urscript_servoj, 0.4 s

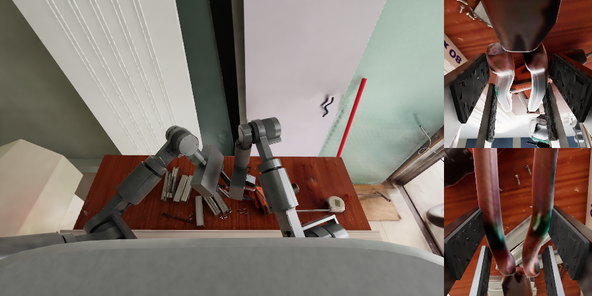R joints 132 -115 -96 -65 -14 111 118, 428 -64 119, -1 0 -100, -98 21 2, 51. L joints -111 -108 131 -82 -26 92 -127, 437 -22 115, -11 -49 -87, 98 -22 0, 53. Torso joints 370. Base. Head 0 51. Camera 62 -2 855, 61 0 -79, -1 -100 0
servoj([2.3040, -2.0001, -1.6721, -1.1424, -0.2511, 1.9449, 2.0679]) # right
rq_move(116) # right
servoj([-1.9378, -1.8901, 2.2929, -1.4282, -0.4537, 1.6081, -2.2214]) # left
rq_move(111) # left
set_torso([0.370])
set_base([0.000, 0.000, 0.0000])
set_head([-0.0001, 0.8988])

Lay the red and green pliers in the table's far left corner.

servoj([2.3242, -1.9545, -1.7505, -1.1738, -0.1547, 1.9949, 2.1126]) # right
rq_move(12) # right
servoj([-1.9649, -1.8350, 2.3667, -1.4315, -0.5148, 1.5649, -2.2886]) # left
rq_move(221) # left
set_base([0.000, 0.000, 0.0001])
